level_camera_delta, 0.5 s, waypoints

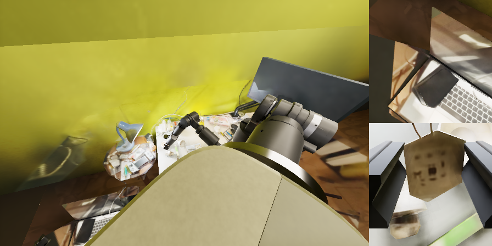R -131 787 534, -40 90 18, 30 -6 95, 36. L -674 778 -7, -56 68 48, 66 0 75, 78. Base. Head -49 46. Camera 876, 0 72 70, 100 0 0

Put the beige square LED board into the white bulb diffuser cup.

R481522544498512512492 L500500500500500500500 B500500500
